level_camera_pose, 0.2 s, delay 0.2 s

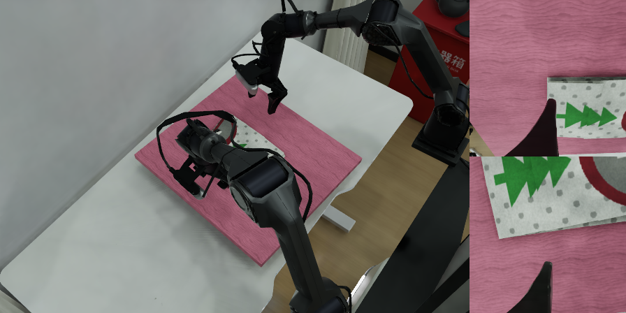R 67 1037 881, -13 96 -24, -60 12 79, 79. L -50 1038 650, 18 96 21, -70 -3 72, 80. Camera 1222, -1 83 56, 100 1 0
R517759470487596476440512579079 L488760412518596521430497572080

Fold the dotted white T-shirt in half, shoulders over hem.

R529756477485599492439497579080 L489755382501599517435488575080
